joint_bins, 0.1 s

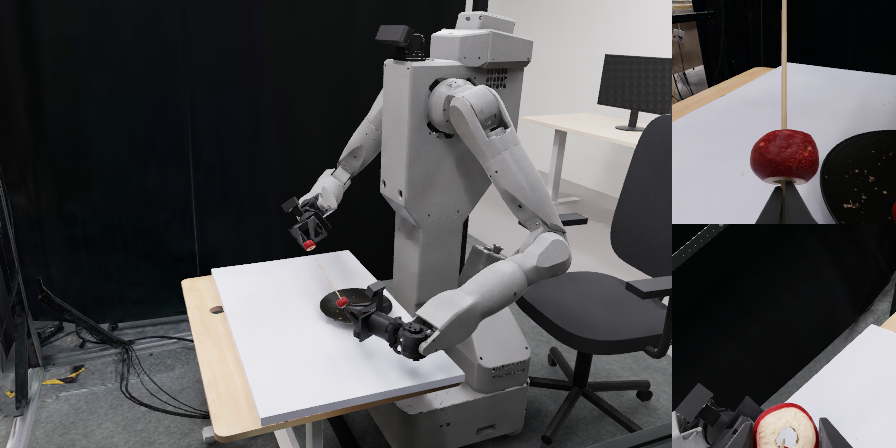R joints -27 -27 60 106 -72 -13 2, 476 201 235, 34 94 -7, 75 -31 -58, 29. L joints -20 35 11 -88 37 -16 75, 419 350 98, 43 -90 0, -90 -43 0, 1. Camera 872 1497 780, -32 -88 -34, -94 34 0

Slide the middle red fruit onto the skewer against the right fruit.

128 128 128 128 128 128 128 80 128 128 128 128 128 128 128 0
